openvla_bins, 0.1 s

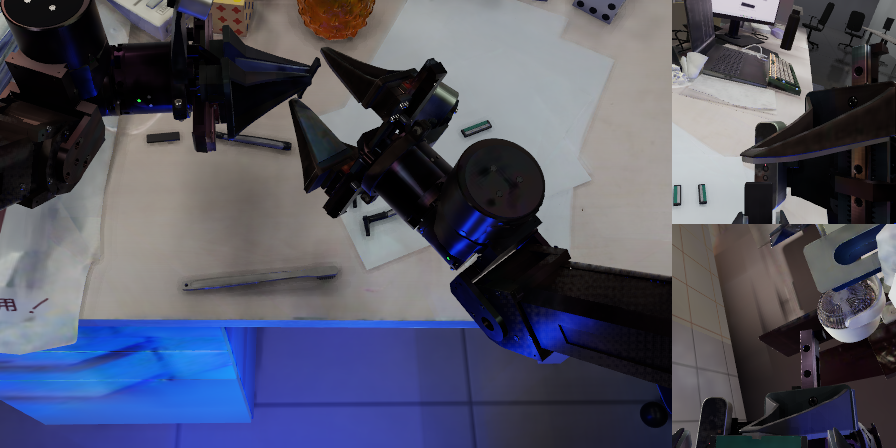R -17 -118 578, -68 -71 20, -46 62 63, 54. L -33 -124 579, 99 -7 12, 13 75 -64, 10. Camera 697, 5 -44 -89

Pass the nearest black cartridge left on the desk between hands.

128 128 128 128 128 128 161 128 128 128 128 128 128 0
